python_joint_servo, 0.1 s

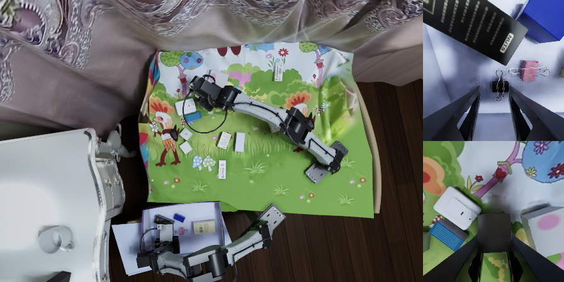R joints 18 143 126 -47 3 7, 562 -21 55, 43 9 -90, 18 -98 -1, 34. L joints 58 136 85 -42 5 97, 228 529 -77, 6 -7 -100, -63 -78 2, 49. Camera 335 159 1288, 6 -6 -100, -70 -71 0
right.servo_j([0.321, 2.502, 2.204, -0.822, 0.049, 0.127])
right.gripper.move(0.034)
left.servo_j([1.015, 2.366, 1.489, -0.725, 0.085, 1.685])
left.gripper.move(0.049)

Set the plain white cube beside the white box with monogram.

right.servo_j([0.322, 2.472, 2.223, -0.834, 0.074, 0.135])
right.gripper.move(0.029)
